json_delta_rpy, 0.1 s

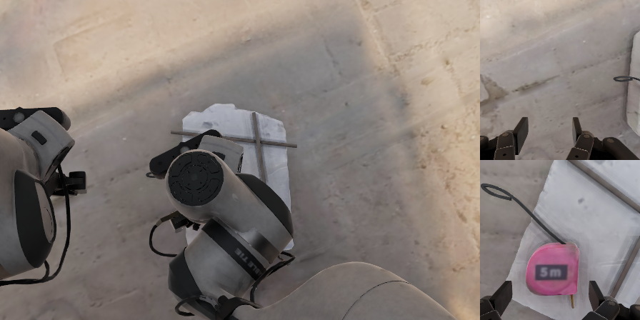R 439 61 117, -3 -2 -100, 30 -95 1, 89. L 503 307 221, 0 0 -100, -12 -99 0, 56. Camera 351 31 1180, 16 -3 -99, -17 -99 0

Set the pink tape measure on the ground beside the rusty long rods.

{"right": {"position": {"x": 0.0, "y": 0.0, "z": -3.4}}}
